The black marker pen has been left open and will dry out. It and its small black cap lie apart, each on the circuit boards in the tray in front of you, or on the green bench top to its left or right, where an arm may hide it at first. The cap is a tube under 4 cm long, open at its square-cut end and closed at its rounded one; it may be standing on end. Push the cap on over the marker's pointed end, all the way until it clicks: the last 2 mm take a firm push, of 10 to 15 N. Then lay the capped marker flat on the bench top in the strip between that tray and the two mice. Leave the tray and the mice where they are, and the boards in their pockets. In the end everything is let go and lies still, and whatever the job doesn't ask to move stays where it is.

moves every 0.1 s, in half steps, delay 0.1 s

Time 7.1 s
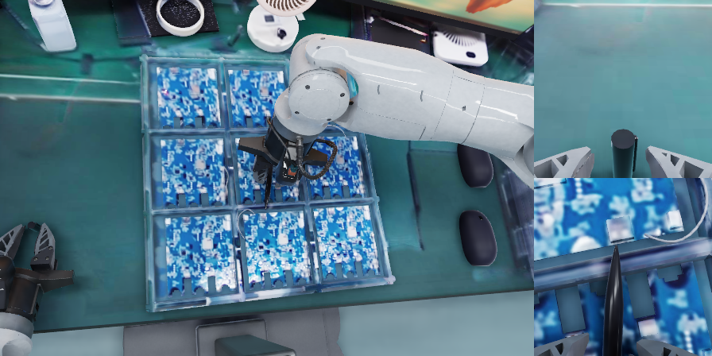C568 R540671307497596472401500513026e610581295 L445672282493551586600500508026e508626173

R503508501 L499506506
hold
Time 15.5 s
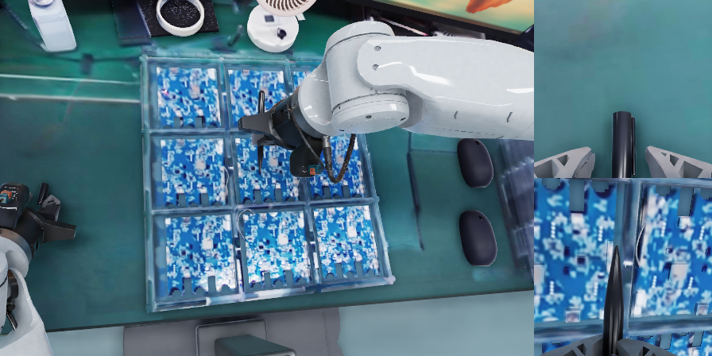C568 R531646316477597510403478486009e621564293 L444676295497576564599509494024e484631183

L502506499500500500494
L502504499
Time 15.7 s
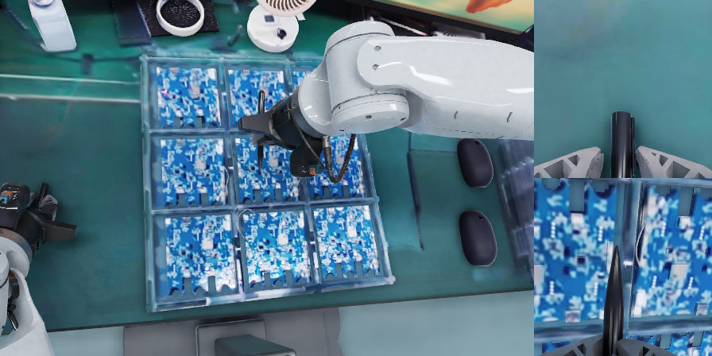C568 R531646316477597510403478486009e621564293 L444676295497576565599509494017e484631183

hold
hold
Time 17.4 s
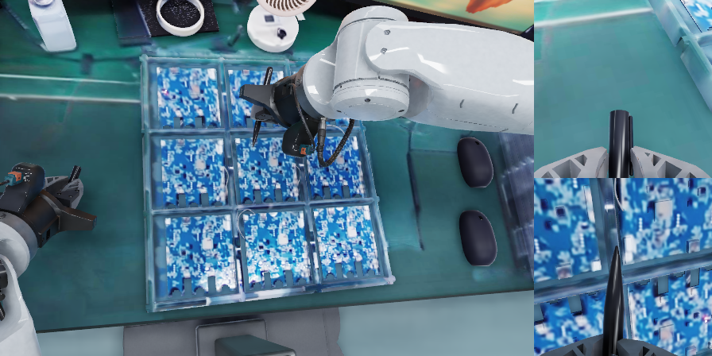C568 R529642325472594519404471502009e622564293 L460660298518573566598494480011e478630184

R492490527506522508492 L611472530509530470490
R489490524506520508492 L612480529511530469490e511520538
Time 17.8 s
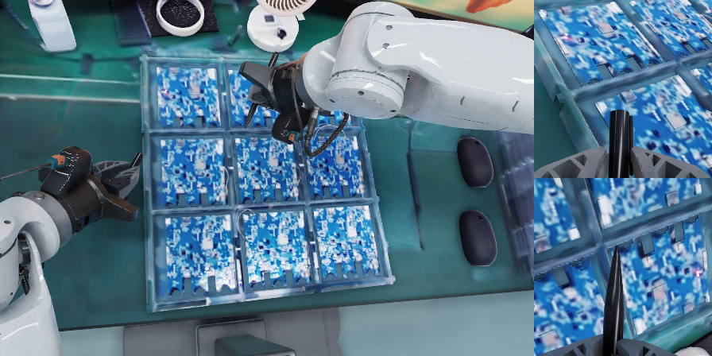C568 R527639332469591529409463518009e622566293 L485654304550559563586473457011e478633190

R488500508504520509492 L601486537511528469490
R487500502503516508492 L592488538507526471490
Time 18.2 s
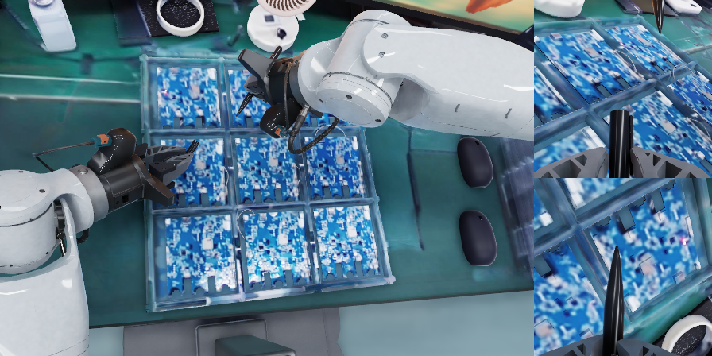C568 R526638335469588536415457529009e621569293 L505651311573542554569459440011e480637201

R488506489503506505492 L540484531505514485490e480500539
R491504489502504503492 L526486526503510491490e477496530
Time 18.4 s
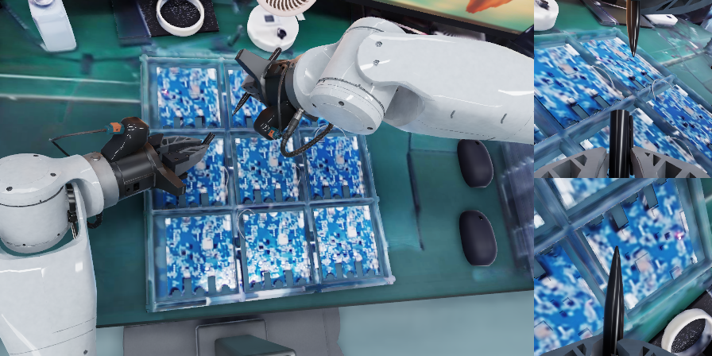C568 R525639335469587539417455532009e621569293 L510649314579536551562456435011e479637206

R494504492 L509496513
R497502495 L503496505
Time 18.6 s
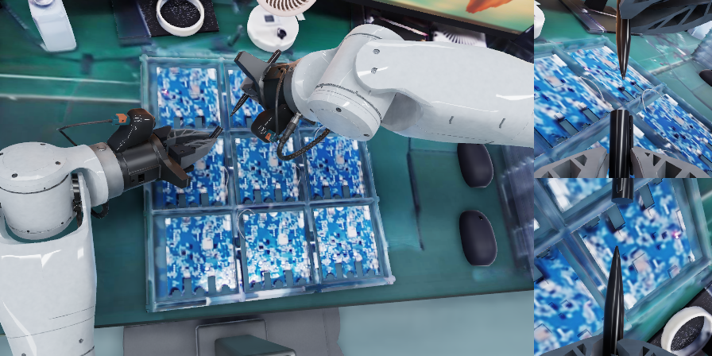C568 R524639334468586540417454533009e621570293 L512649316581534549559455433011e477637208

R497502495
R496502498
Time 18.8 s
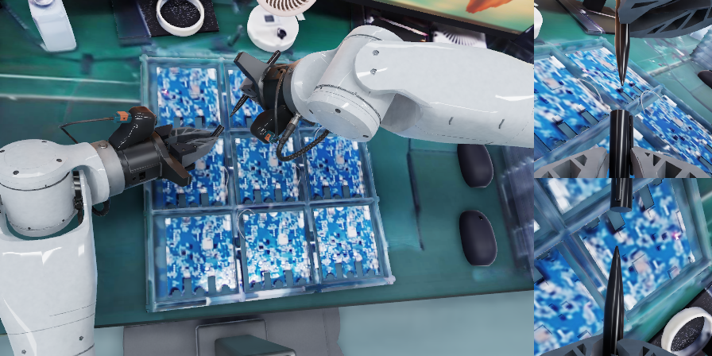C568 R524639334468586540418454533009e620570293 L513648317581533548559455433011e477637209

R496502498
hold
hold
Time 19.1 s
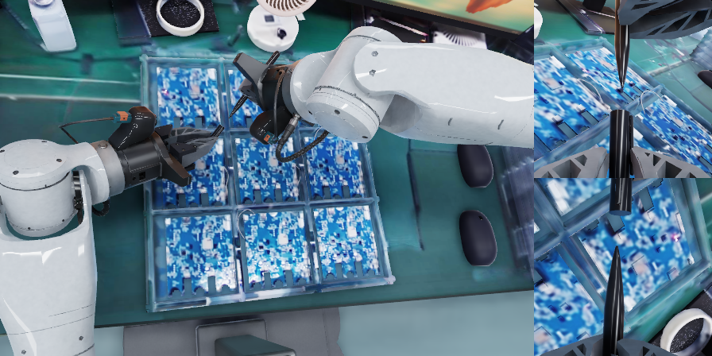C568 R524639334468586540417454533009e620570294 L513648317581533548559455433011e477637209

hold
R498502497 L502498503
R496504493 L504496507
R494504492 L507496507
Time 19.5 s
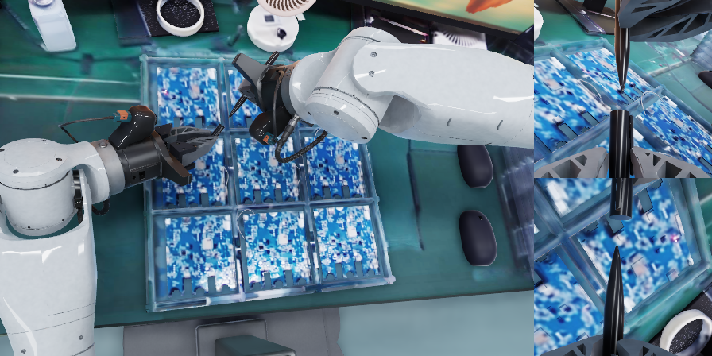C568 R523639333468586540417454533009e620570294 L513648317581533548559455433011e477637209

R494506492 L506496506
R494506492 L507496507
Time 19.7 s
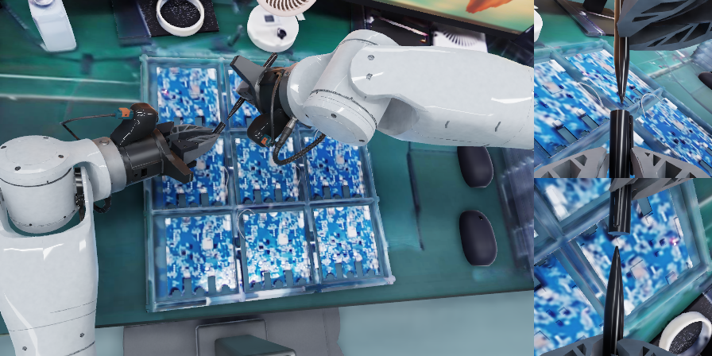C568 R523639333468586540417454533009e620570294 L513648318581533548559455433011e477637210

R496506491 L508496509e488496503
R494506487 L509494511e489496505
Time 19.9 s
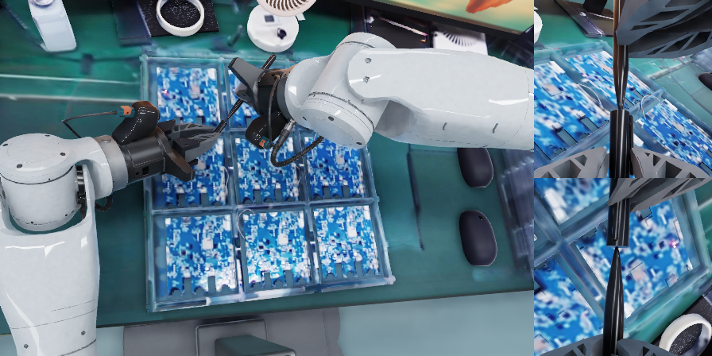C568 R522640332468586540417454533009e619570294 L514647318581533549559455433011e476637210

R492508488 L508496509
R490510485 L508494512
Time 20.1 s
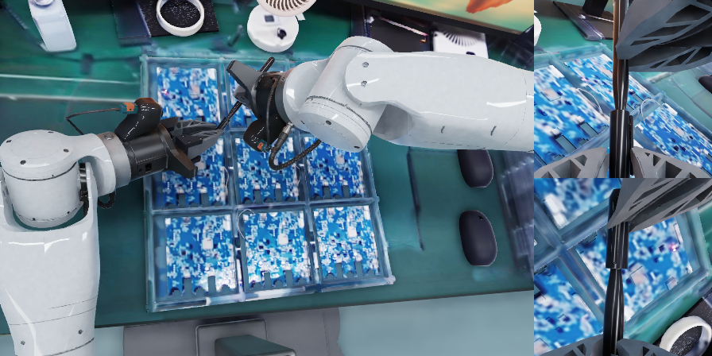C568 R522640331468586540417454533009e619571294 L515646319581533548559455433011e475637211

R490510485 L510494512
R492510484 L512494514
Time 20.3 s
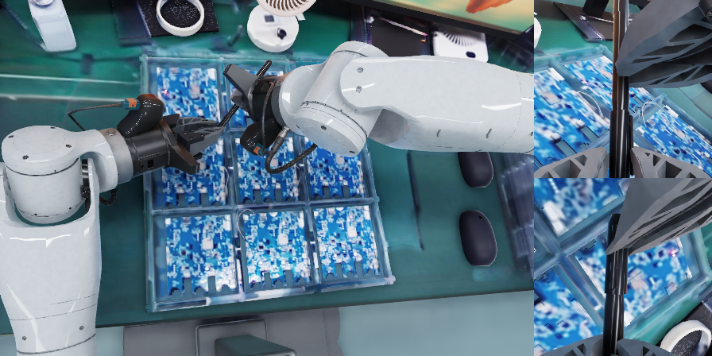C568 R521641330468586540418454533009e618571294 L515646321581534548559455433011e475637212

R491510482 L512492514
R488510479 L511492509
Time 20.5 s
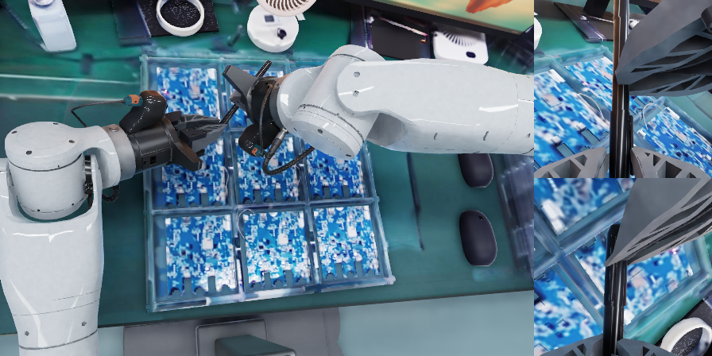C568 R521641331469586541418454534009e617571294 L516646321581534548559455433011e475637213

R487508477 L508492504
R492504481496496501492 L503496498
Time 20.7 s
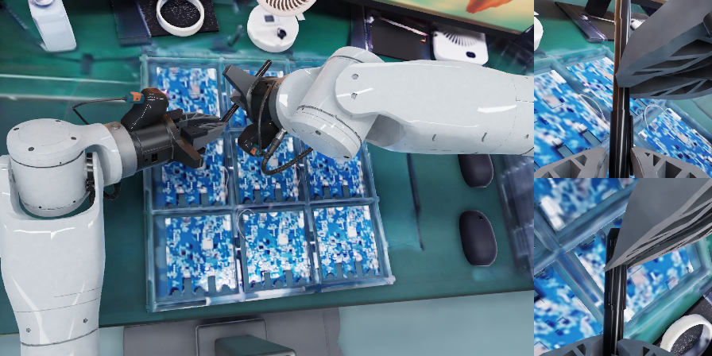C568 R521641331469585542418454534009e617571294 L516646322581534548559455434011e476637214

R496502486496496501492 L500498493
R498500489496496501492 L499500491
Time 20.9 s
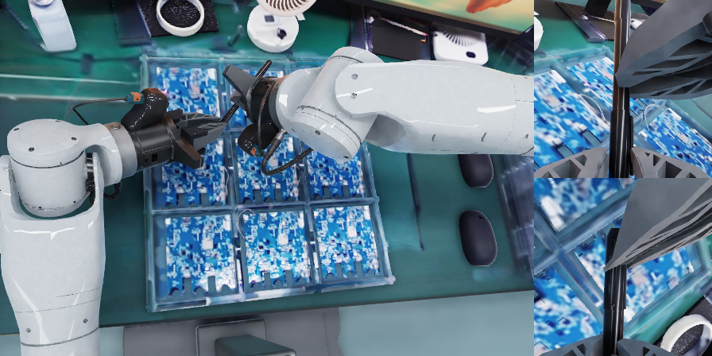C568 R521641331469585542418454534009e617571294 L516646322580534548559455434011e476637214

R499498496 L496500491
R502496499 L497500492e488494489
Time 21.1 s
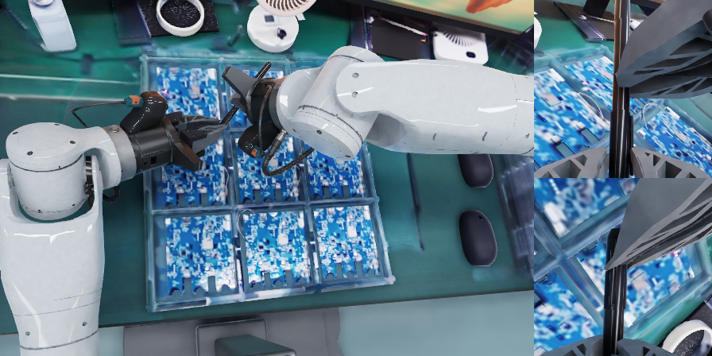C568 R521642330469586541418454534009e617571294 L516646321581534548559454433011e476637213

R503496501 L497500495e486494490
R504498502
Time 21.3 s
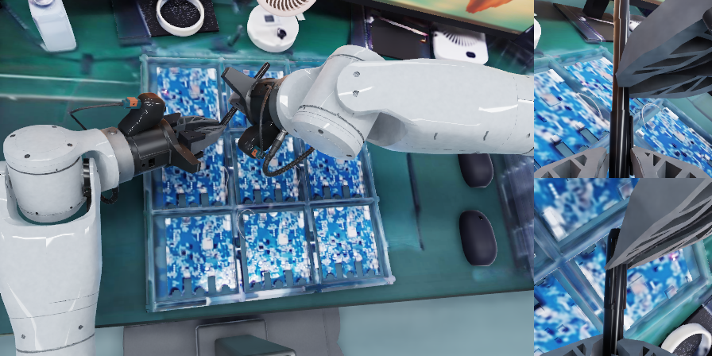C568 R520641329468586540417454533009e617571294 L515646321581533548559454433011e475637212

R505498504
R505498504
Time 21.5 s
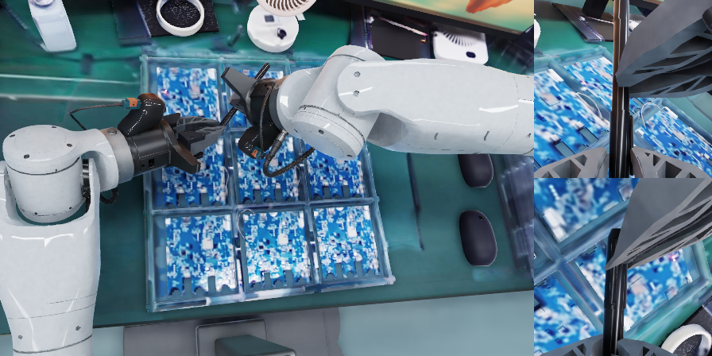C568 R521641329468586539417454533009e618571294 L515646320581533548559455433011e474636212

R503498505
R503498505
R503498505
R502498503
R502498503
R502500503
R502500503
R502498503
R502498503
R502500503
R502500503 L496500498500500500530
R502500503 L492498496500500500530
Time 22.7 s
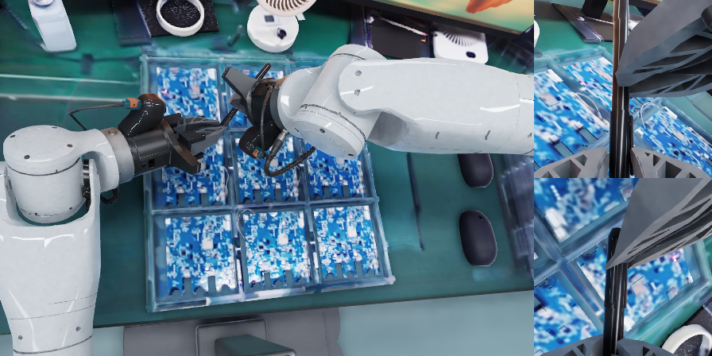C568 R521641329468586539417454533009e618571294 L515646320581533548559455433014e474636211

R522498507499498498492 L481492489500500500522
R538498506496494498492 L470484484
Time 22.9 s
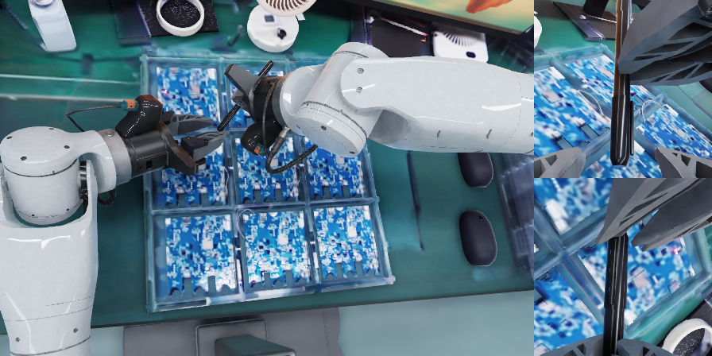C568 R522641331468586540418454533009e619571294 L514646320581533548559455433037e473636211

R577498500491490494492 L446476473
R599502487486486490492 L429468465
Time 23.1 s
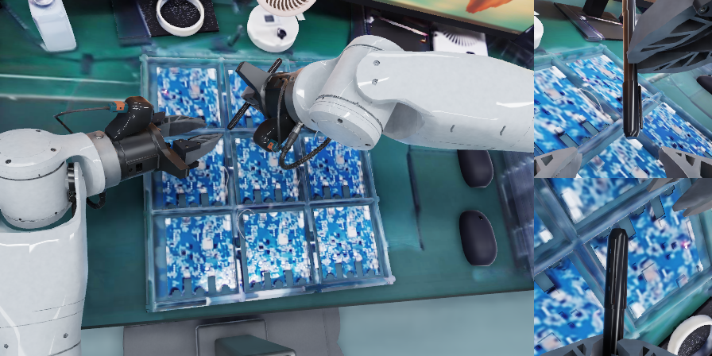C568 R527641331469587537416456532009e623570292 L510644317581533548558455433039e471635209

R619506477482484488492 L427468469
R622510467481482489492e588504449 L435472474e452468474
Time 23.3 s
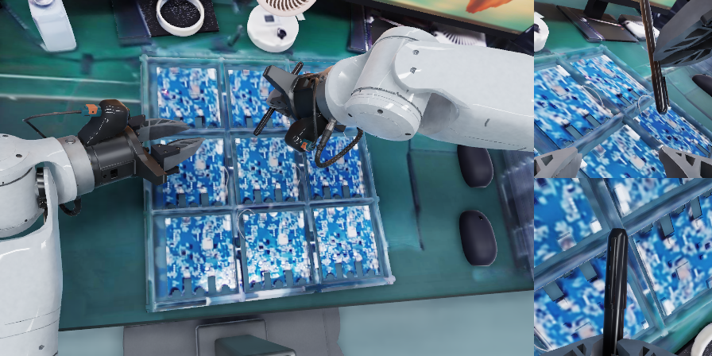C568 R535641331470590533413460530009e630569290 L505642315581533548558455432039e468633207

R626512462480482487492e587510443 L452480481e456470476
R623514457480482487492 L466490489
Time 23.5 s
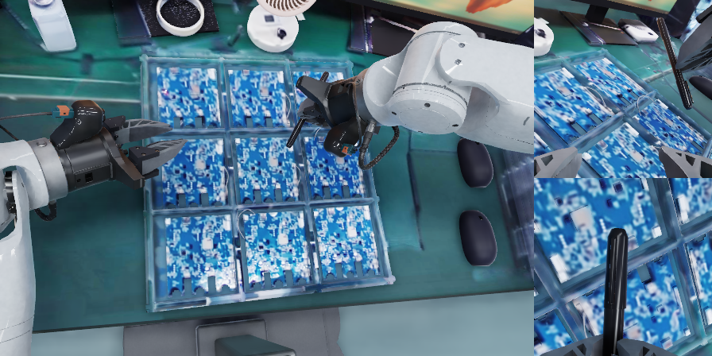C568 R548641328472593524410466526009e639568285 L499638312582532548558455432039e464630205

R621516454480480487492 L485496495
R621518454480480487492 L494498499
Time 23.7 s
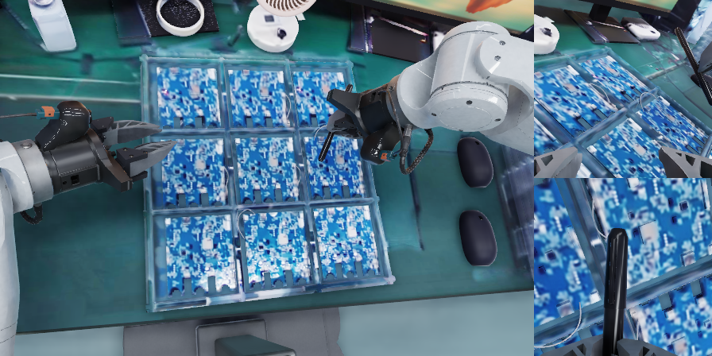C568 R564643322477596514406474521009e648569277 L495637310581533548559455433039e460628203

R620522452478480485492 Le483486492
R618526453478480485492 Le480484492
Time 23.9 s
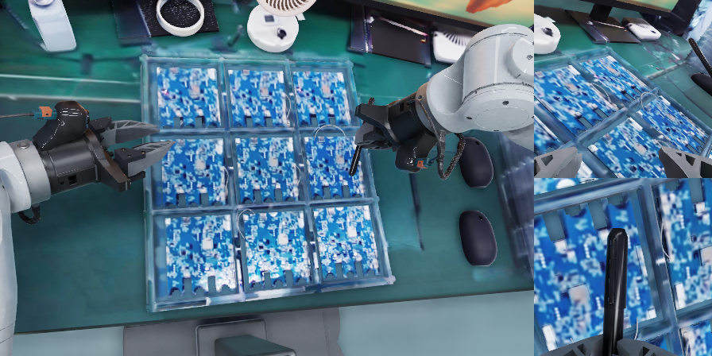C568 R577645318481598505403481515009e654568272 L494637310581533549559455433039e460627203

R618532453478482485492 L501504497
R618538451478482485492e534514449
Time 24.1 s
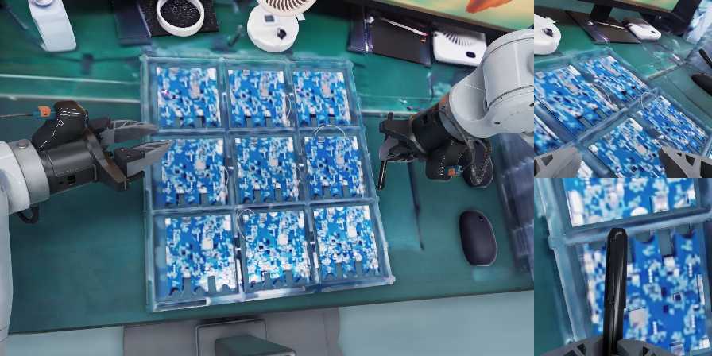C568 R589648313487599496401487509009e658569266 L494637310581534548559455433039e458626202

R613548450480482487492e526516456
R605558452479484490492
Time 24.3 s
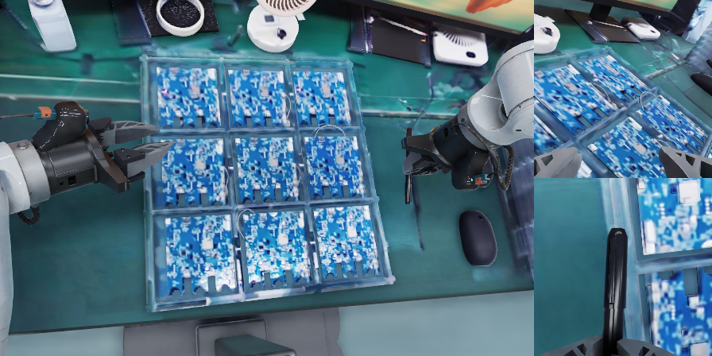C568 R601651309493599489400493502009e661570262 L494637310581533548559455433039e458626202

R588570459482486490492 Le484486494
R569578467485490491492 Le484486494
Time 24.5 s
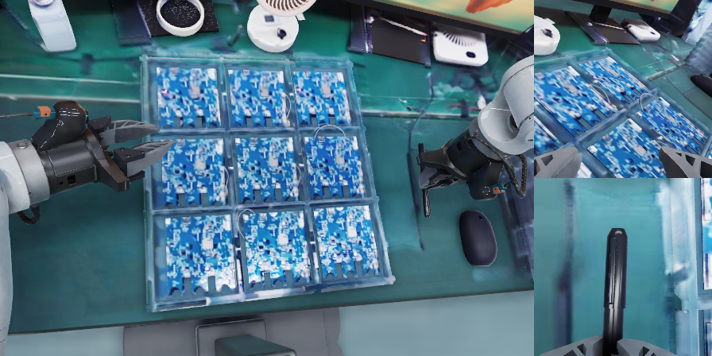C568 R610655306496599484400496498009e663571259 L494637310581533548559455433039e458626202

R539576472489492495492
R520572480493496497492
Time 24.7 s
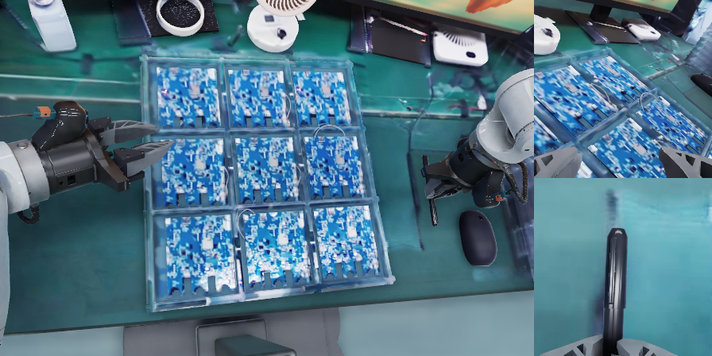C568 R618664303501598479400499494009e663573258 L494637310581533548559455433039e456625202

R502556484494496499492
R497542488
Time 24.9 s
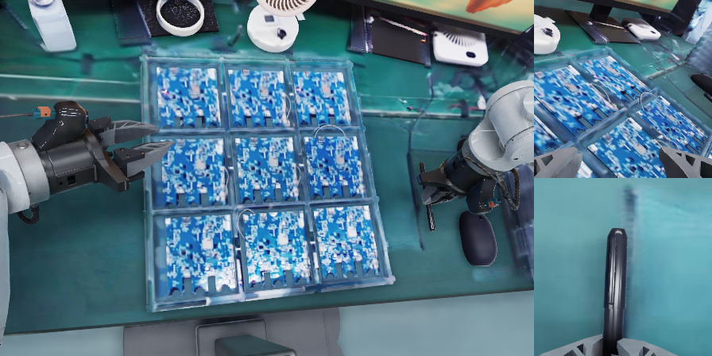C568 R620671302502598478400500493009e663575258 L494637310581533548559455433039e456625202

R493526493
R496520493 Le487488494
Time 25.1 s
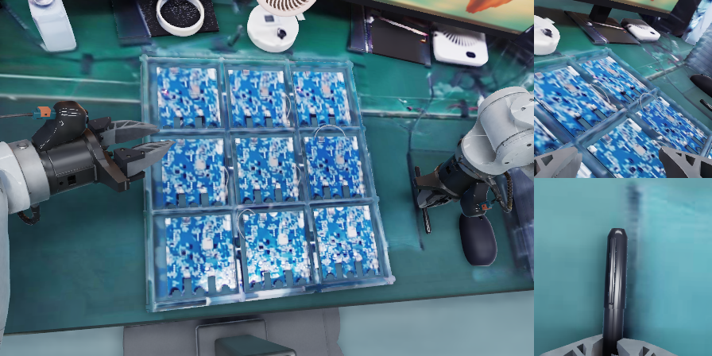C568 R620674302502597477400501492009e662576259 L494637310581533548559455433039e456624202

R496514493 Le487488494
R494512494
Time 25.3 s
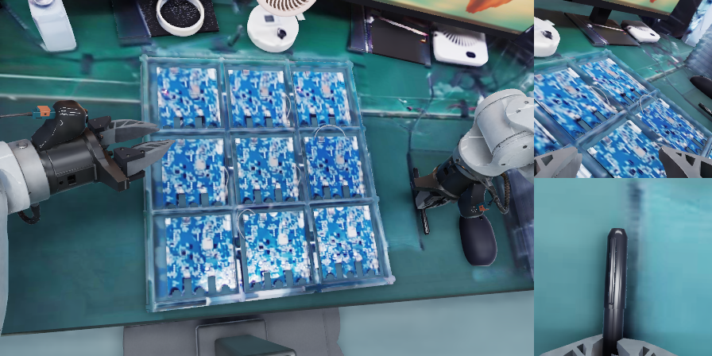C568 R621675302502597477400501492009e662576260 L494637310581533548559455433039e455624201

R494508494
R495504496
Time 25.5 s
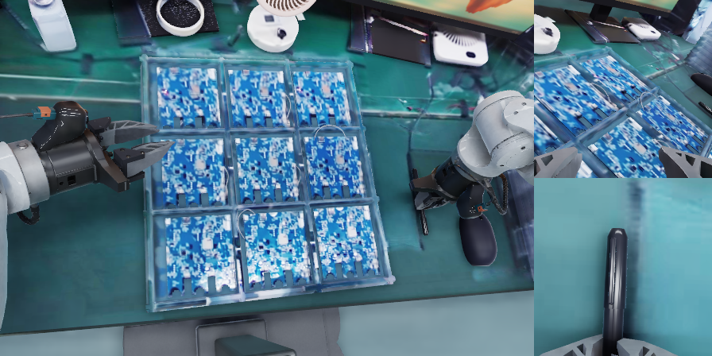C568 R621676301502597477400501492009e662577260 L494637310581533548559455433039e455623201

R495502496
R495502496
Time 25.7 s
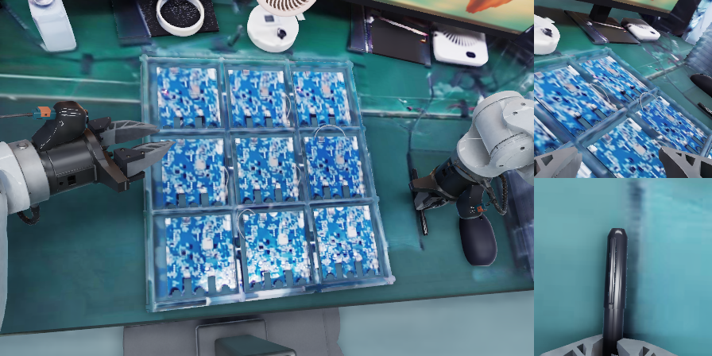C568 R621676301502597477400501492009e662577260 L494637310581533548559455433039e455623201

R492502496
R495502496
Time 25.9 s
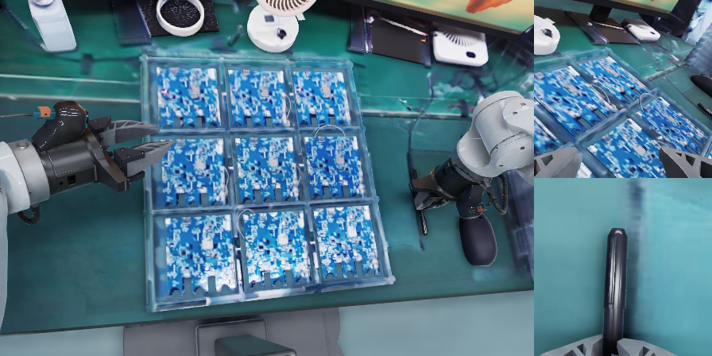C568 R620676301502597477400501492009e662577260 L494637310581533548559455433039e454623201

R496502498
hold
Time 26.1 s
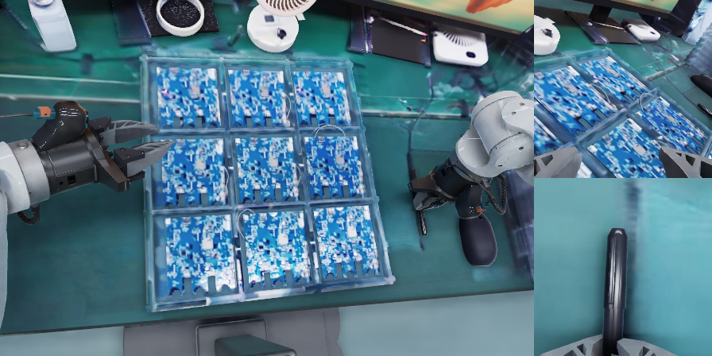C568 R620676301502597477400500492009e662577260 L494637310581533548559455433039e454623201

hold
R501500497500500500518
R501500497500500500518
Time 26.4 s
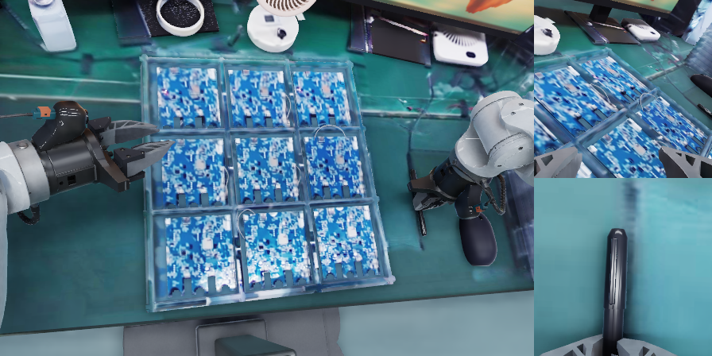C568 R620677301502597477400500492010e661577260 L494637310581533548559455433039e454623201

R500500500500500500514
hold
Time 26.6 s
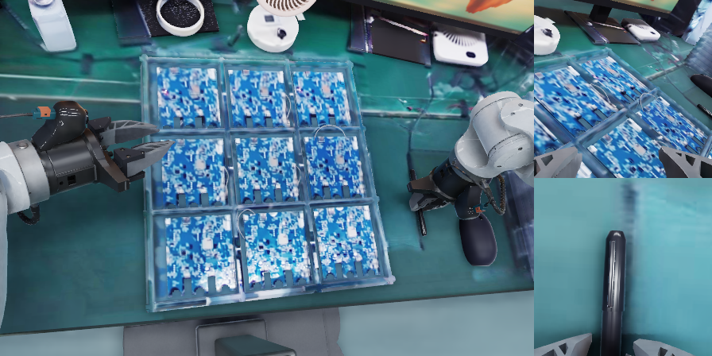C568 R620677301502597476400500492024e661577260 L494637310581533548559455433039e454623201

hold
hold
